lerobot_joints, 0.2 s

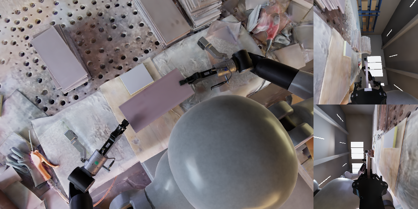R joints -19 62 -14 -106 112 49 36, 281 -117 188, 18 98 0, 0 0 -100, 10. L joints 42 51 -7 -112 -105 48 -38, 254 154 188, 40 -92 1, 0 1 100, 41. Camera 134 84 1100, 13 -8 -99, -50 -87 0
{"right_j1.pos": -18.5, "right_j2.pos": 61.6, "right_j3.pos": -13.8, "right_j4.pos": -105.6, "right_j5.pos": 112.3, "right_j6.pos": 49.0, "right_j7.pos": 36.0, "right_grip.pos": 14, "left_j1.pos": 41.8, "left_j2.pos": 50.6, "left_j3.pos": -6.9, "left_j4.pos": -112.1, "left_j5.pos": -105.5, "left_j6.pos": 48.0, "left_j7.pos": -38.0, "left_grip.pos": 59}

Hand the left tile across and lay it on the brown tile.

{"right_j1.pos": -18.5, "right_j2.pos": 61.6, "right_j3.pos": -13.8, "right_j4.pos": -105.6, "right_j5.pos": 112.3, "right_j6.pos": 49.0, "right_j7.pos": 36.0, "right_grip.pos": 0, "left_j1.pos": 49.7, "left_j2.pos": 49.9, "left_j3.pos": -14.0, "left_j4.pos": -115.2, "left_j5.pos": -106.8, "left_j6.pos": 46.7, "left_j7.pos": -38.1, "left_grip.pos": 60}
